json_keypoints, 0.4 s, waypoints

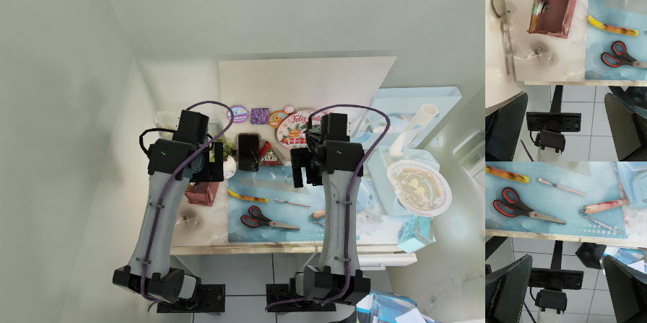R 269 -195 281, 40 3 -91, 8 -100 0, 80. L 276 119 308, 46 2 -89, 0 -100 -2, 87. Camera -84 -14 985, 51 2 -86, -1 -100 -2
{"right": {"points": [220.7, -198.9, 391.1, 265.1, -144.9, 281.4, 273.3, -244.9, 281.3]}, "left": {"points": [220.4, 116.9, 414.4, 276.3, 65.6, 307.2, 275.8, 172.5, 309.1]}}

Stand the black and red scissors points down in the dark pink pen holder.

{"right": {"points": [226.1, -163.7, 323.9, 247.9, -96.1, 215.0, 302.8, -179.9, 220.1]}, "left": {"points": [138.7, 150.6, 421.5, 220.0, 104.2, 329.3, 212.5, 210.9, 331.0]}}
